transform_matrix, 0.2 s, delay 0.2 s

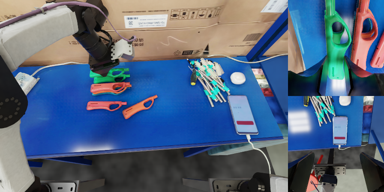R 274 -355 319, 50 -1 -87, -1 -100 1, 87. L 413 147 72, 3 -30 -95, -100 -6 -1, 28. Camera 58 5 557, 45 -1 -89, -1 -100 0
right matrix: 0.869 -0.008 0.495 0.274 -0.002 -1.000 -0.011 -0.355 0.495 0.009 -0.869 0.319; gripper: 0.087
left matrix: 0.058 -0.998 0.028 0.413 -0.952 -0.064 -0.299 0.147 0.300 -0.009 -0.954 0.072; gripper: 0.028

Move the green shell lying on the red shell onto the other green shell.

left matrix: 0.061 -0.996 0.070 0.414 -0.952 -0.079 -0.295 0.145 0.299 -0.049 -0.953 0.080; gripper: 0.021
